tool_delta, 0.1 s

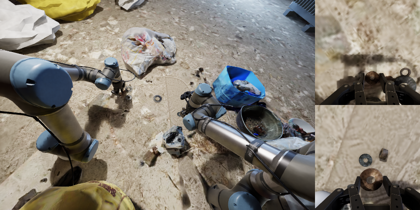R 291 794 369, 0 100 0, 88 0 47, 55. L -216 836 555, 0 100 0, 50 0 87, 39. Camera 850, 9 87 48, 99 -10 0

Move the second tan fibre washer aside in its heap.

R500500500500500500490 L500500500500500500507
